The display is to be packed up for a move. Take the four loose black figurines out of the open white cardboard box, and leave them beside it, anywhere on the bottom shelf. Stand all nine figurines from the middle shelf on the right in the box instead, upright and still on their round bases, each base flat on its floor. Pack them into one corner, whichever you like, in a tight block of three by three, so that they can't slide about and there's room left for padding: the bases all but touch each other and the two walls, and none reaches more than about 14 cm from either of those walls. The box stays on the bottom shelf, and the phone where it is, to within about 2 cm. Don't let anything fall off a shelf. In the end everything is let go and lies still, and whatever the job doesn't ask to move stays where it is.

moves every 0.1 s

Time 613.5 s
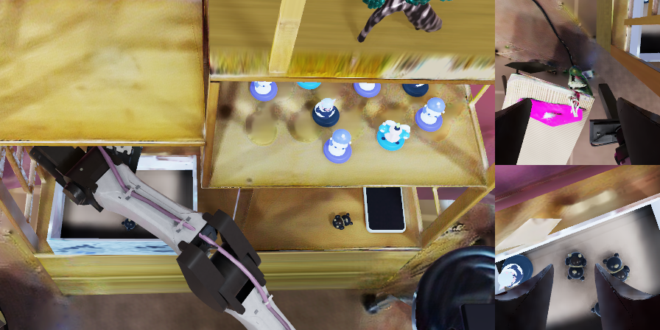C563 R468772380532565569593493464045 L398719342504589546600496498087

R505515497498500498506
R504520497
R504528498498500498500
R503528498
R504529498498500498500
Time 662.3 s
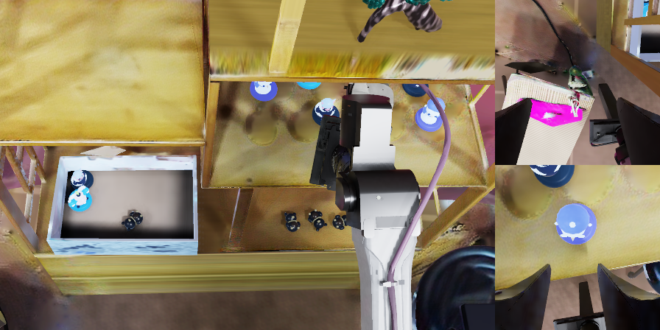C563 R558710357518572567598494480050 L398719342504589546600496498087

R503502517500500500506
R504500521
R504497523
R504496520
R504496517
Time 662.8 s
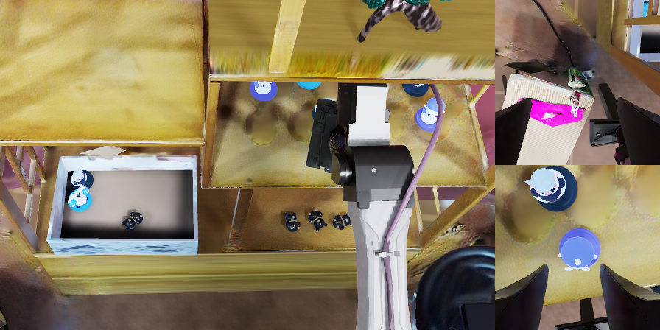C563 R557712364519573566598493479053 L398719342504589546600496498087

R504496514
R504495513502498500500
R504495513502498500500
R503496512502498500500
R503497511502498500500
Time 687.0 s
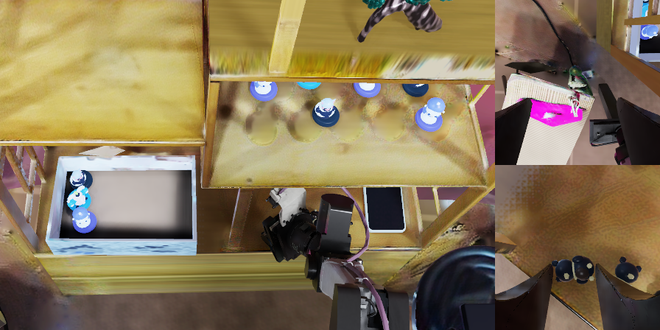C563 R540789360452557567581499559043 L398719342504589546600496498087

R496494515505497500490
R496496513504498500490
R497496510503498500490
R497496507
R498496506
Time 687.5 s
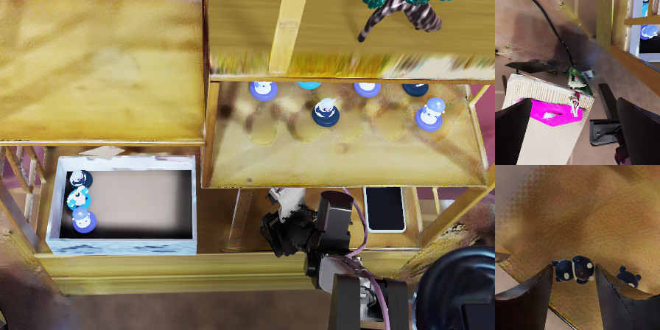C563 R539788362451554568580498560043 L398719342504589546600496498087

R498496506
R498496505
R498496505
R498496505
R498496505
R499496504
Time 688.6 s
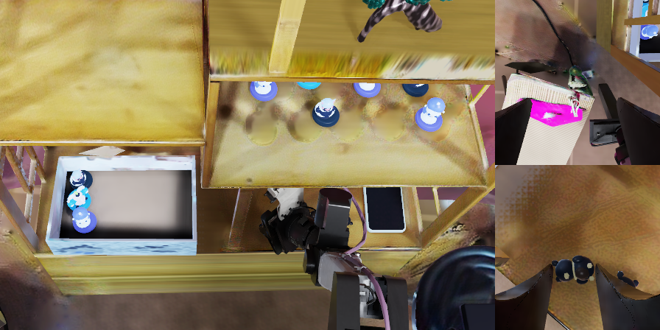C563 R539788363450554568579497561043 L398719342504589546600496498087

R500498501
R500498501
R500498501
R500498501
R500498501
R500498501
R500498501
hold
hold
R500498501
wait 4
R500500500500500500514
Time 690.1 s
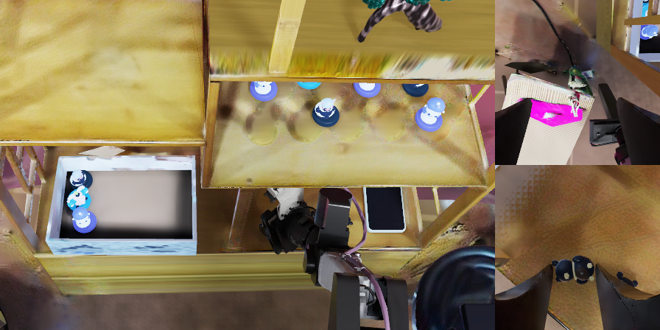C563 R539788364450554568579496561044 L398719342504589546600496498087

R500500500500500500512
R500500500500500500510
hold
hold
hold
R500489498504500499500
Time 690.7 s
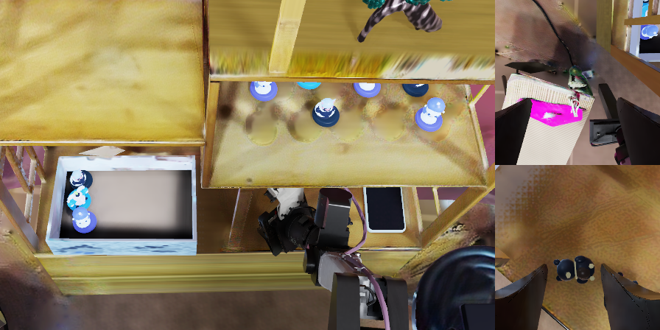C563 R539787364450553568579496561055 L398719342504589546600496498087

R501478497508500499500
R503476492509501499500
R504486484506502499500
R508495471501503500500
R511496464499504501500
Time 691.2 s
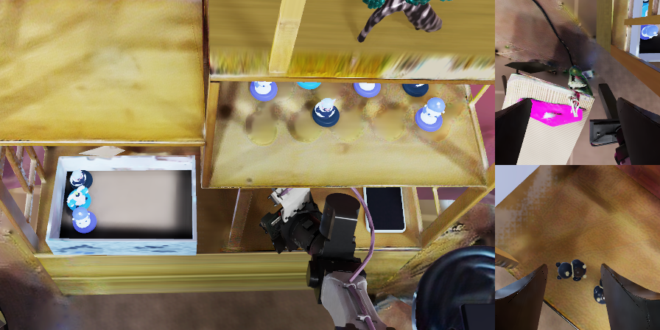C563 R540774361452543576580486558055 L398719342504589546600496498087

R517483465503506501500
R518472467507506501500
R517466464505507502500
R514466459501507503500
R510461465499506505500
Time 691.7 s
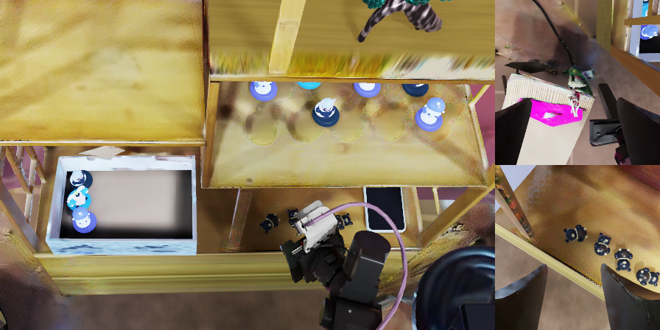C563 R548760345461539583587487547055 L398719342504589546600496498087

R508449475501506505500
R504443482502506505500
R502443486501507505500
R501439493501508506500
R502438499500510507500
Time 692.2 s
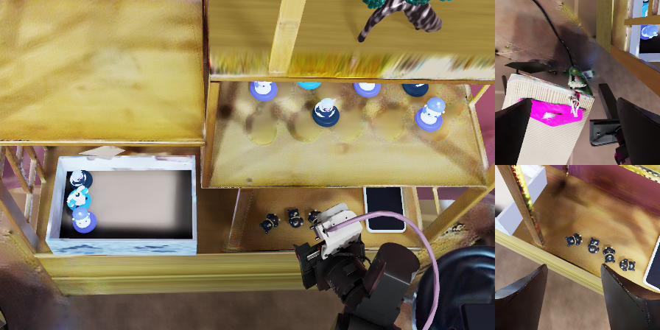C563 R550733337467533589592487538055 L398719342504589546600496498087

R503440506499511507500
R504445512496512508500
R504454519493513507500
R505460524492514506500
R509473528490516505500
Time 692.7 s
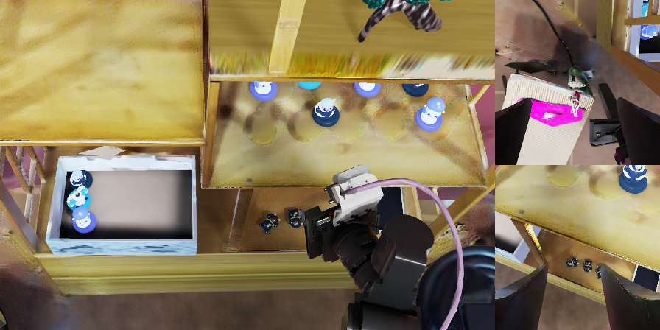C563 R548706342473530592595492531055 L398719342504589546600496498087

R513482530489518504500
R519493531486521502500
R523500532484524500500
R521505532484522499500
R519507532485519499500
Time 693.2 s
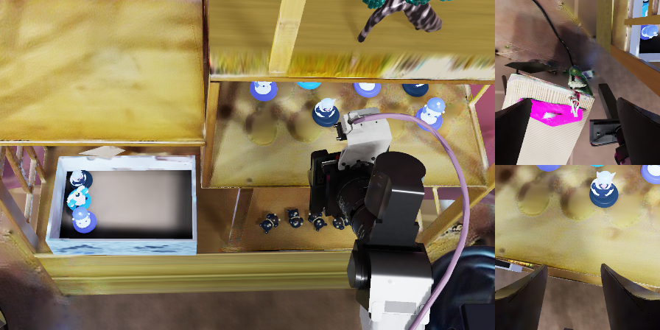C563 R551701352488542590599496515055 L398719342504589546600496498087

R516512533484516498500
R512516532483514498500
R509515527485511498500
R507516523487509499500
R506515519489507499500
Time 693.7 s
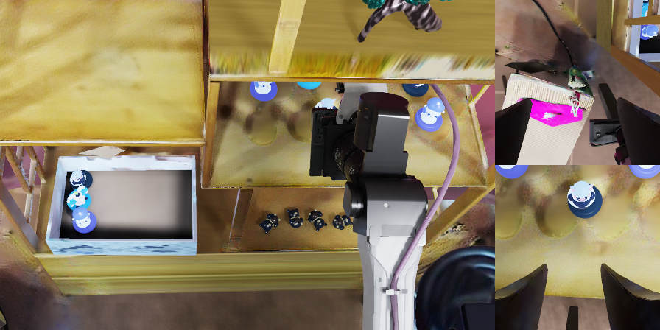C563 R554705363501560580600495503055 L398719342504589546600496498087

R504514517491506499500
R503514515491505499500
R502514512492504499500
R502513512493504499500
R502514511493504499500
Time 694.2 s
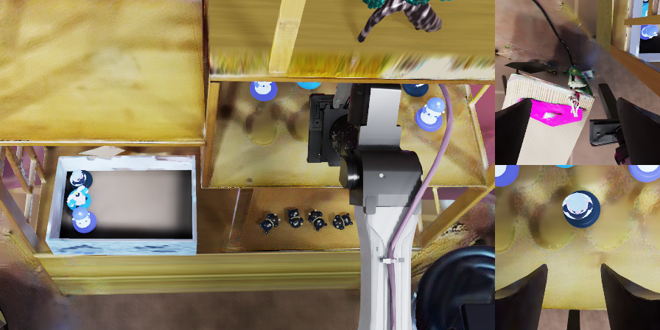C563 R554707368504566575600494500055 L398719342504589546600496498087

R502514511492504500500
R502514510492503500500
R502512508494503499500
R502510506496503499500
R502509504496503499500
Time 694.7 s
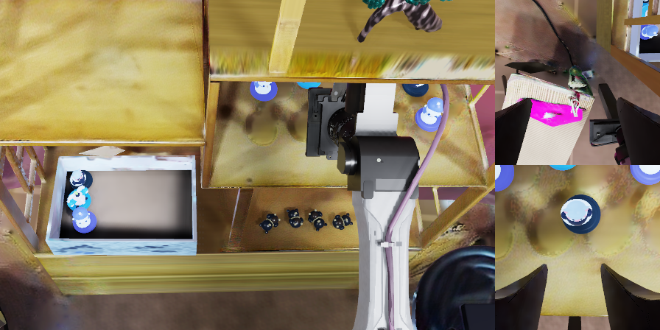C563 R554708370505569572600494499055 L398719342504589546600496498087

R502509503496502500500
R502509503496502500500
R502510504496502500500
R502509503497502500500
R502506502
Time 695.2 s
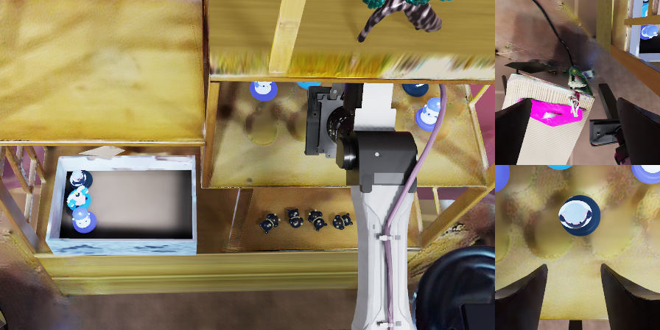C563 R554710371505571570600494498055 L398719342504589546600496498087

R502503500
R501502500
R501502500
R501502500
R501502500
R501502500
R501502500
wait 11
R499501505
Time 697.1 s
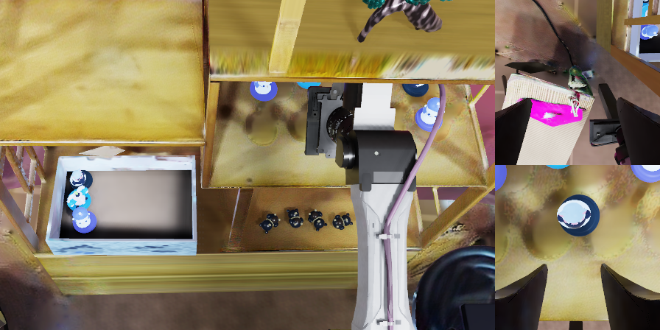C563 R554711371506572570600494498055 L398719342504589546600496498087

R499501510
R500501518
R500497523
R500491524504500500500
R500488521505500500500
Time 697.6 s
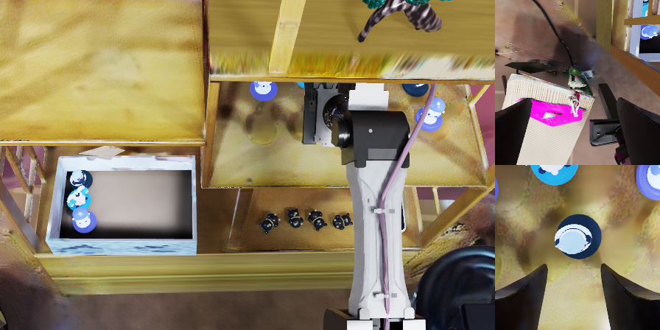C563 R554715377506574566600494498055 L398719342504589546600496498087

R500488518505500499500
R500488515505500500500
R500488514504500500500
R500488514504500500500
R500489513504500500500
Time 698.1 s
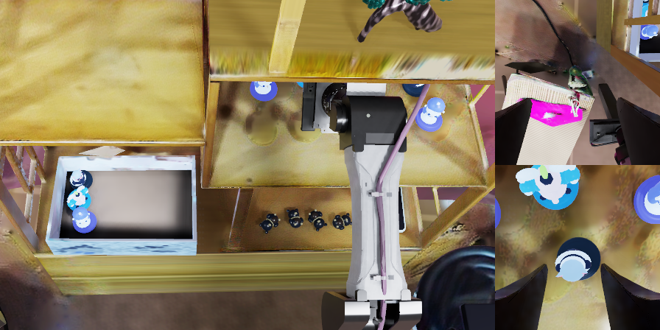C563 R554715383506574567600494498055 L398719342504589546600496498087

R500490511504500500500
R500489508504500500500
R500489505504500500500
R500489504504500500500
R500489503504500500500
R500489503504500500500
R500489503504500500500
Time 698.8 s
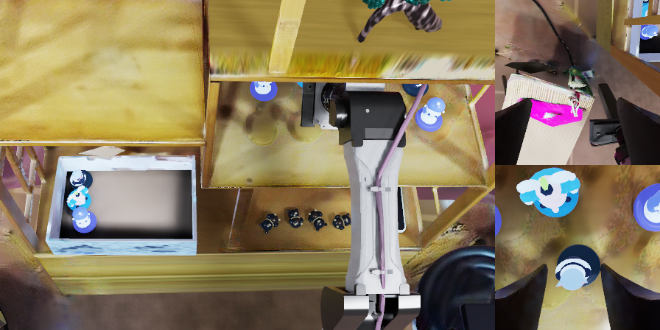C563 R554714384506573568600494498055 L398719342504589546600496498087

R500490503503500500500
R500493502
R500497501
hold
hold
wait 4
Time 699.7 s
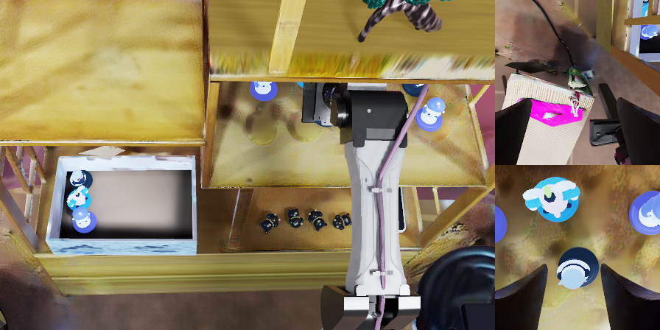C563 R554712385506572569600494497055 L398719342504589546600496498087

R500500500500500500460
R500500500500500500460
R500500500500500500476
R500500500500500500482
R500500500500500500482
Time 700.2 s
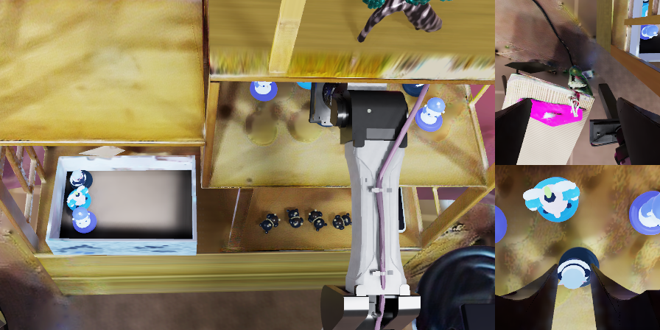C563 R554712385506572569600494497032 L398719342504589546600496498087

R500500500500500500482
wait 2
R500495502502500500490
R500490505503500500490
R499492490501499500490
R499497473498499500490
R499499469497499500490
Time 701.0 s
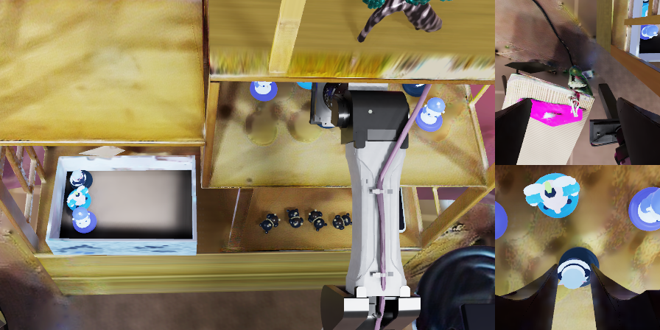C563 R554711383506573568600494498032 L398719342504589546600496498087

R496495461502499500490
R492494457506499500490
R486491455512498500490
R482488456516498500490
R481489457518499501490
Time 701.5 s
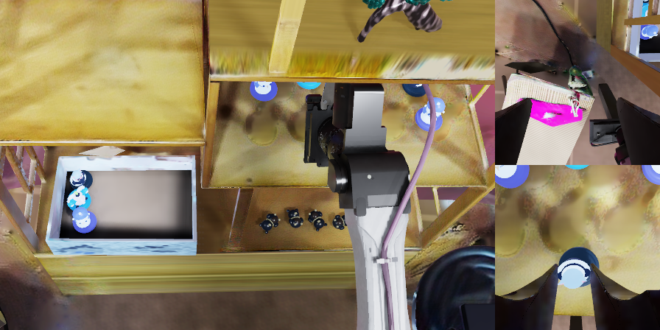C563 R549708367503563578600494501032 L398719342504589546600496498087

R481492458518500502490
R480496460516499502490
R479498462514498502490
R479500465513498502490
R479503467511497502490
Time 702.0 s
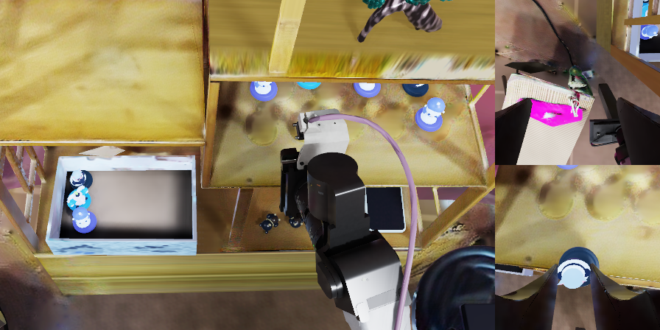C563 R538704350493543590599496510032 L398719342504589546600496498087

R480506468510497502490
R479510471508496502490
R479513474506496502490
R478518480502495501490
R478522485500494500490
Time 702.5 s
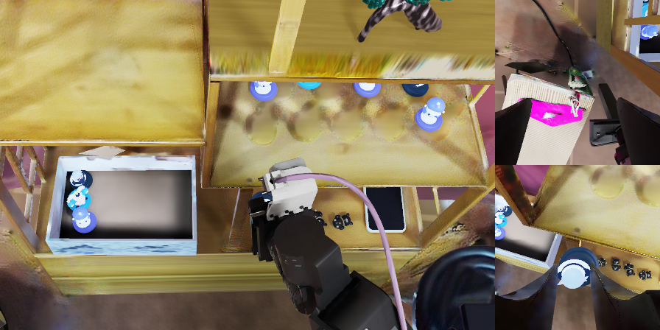C563 R526707338478535591597496525032 L398719342504589546600496498087

R475526490497491499490
R471529491495488498490
R467530492493486497490
R463533492492484497490
R461536493492484496490
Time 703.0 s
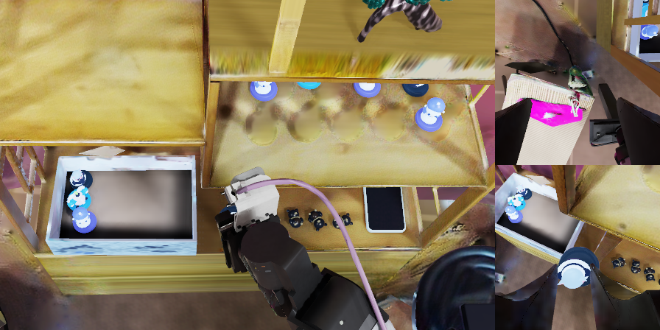C563 R514715336466541585592495539032 L398719342504589546600496498087

R462538494492485496490
R463538496493487496490
R465539498493488495490
R468538501493491496490
R469538504494493496490
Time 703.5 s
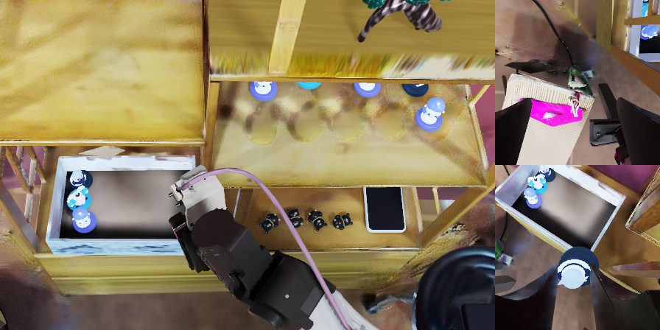C563 R500727337459549576586494550032 L398719342504589546600496498087

R470539505494495496490
R471538508494498496490
R473537511495500497490
R474535513495502498490
R475532516495504498490
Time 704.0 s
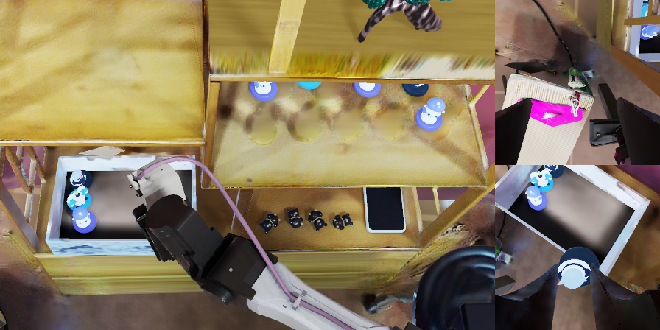C563 R487740343460556573585492552032 L398719342504589546600496498087

R475529519496506499490
R474521523497508500490
R475514527499510502490
R475512530499511503490
R477513530499512502490
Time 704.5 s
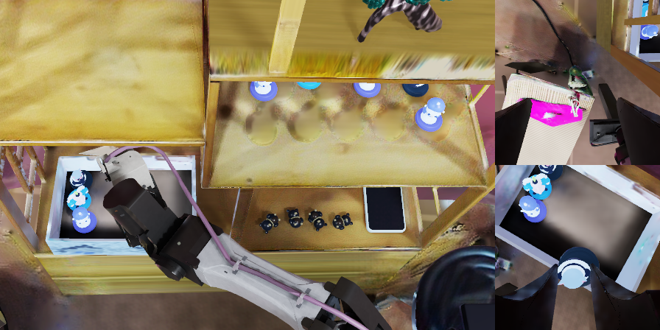C563 R475755352469563571588491546032 L398719342504589546600496498087

R477514532499513502490
R478513534499514502490
R482512534499514502490
R484513534499515502490
R484514535498516502490
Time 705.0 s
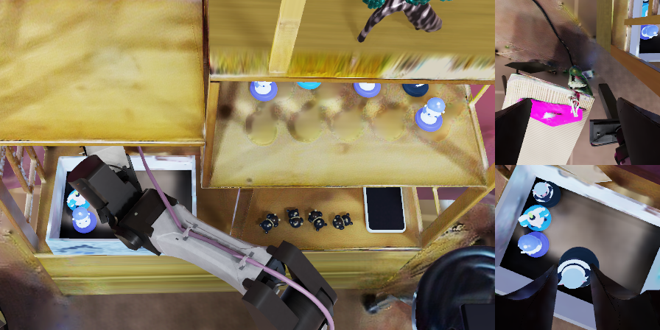C563 R465762365480566572594492534032 L398719342504589546600496498087

R483516536498517501490
R490510526499513502490
R491510526499513502490
R490509528499514501490
R489517530498515501490
